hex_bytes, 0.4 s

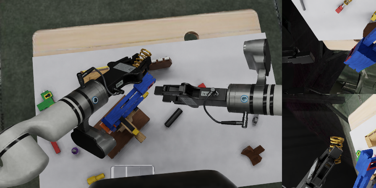R 53 674 130, -88 45 14, 43 89 -16, 41. L -1 683 209, 61 50 61, -78 50 38, 26. Camera 1018, 0 98 19, 100 0 0

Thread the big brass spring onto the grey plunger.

9486897A17F47F19B359E800800800800800800FFF
